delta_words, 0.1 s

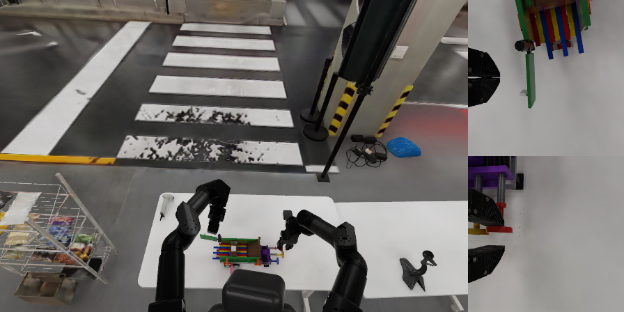R 328 1331 559, -2 100 -1, 100 2 0, 25. L -72 1207 628, -17 98 3, -97 -18 19, 0. Camera 1398, 2 72 69, 100 -3 0

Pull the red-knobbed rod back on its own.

R right 11 up 1 away 4 tipaway 1 tipright 1 close 1 L right 0
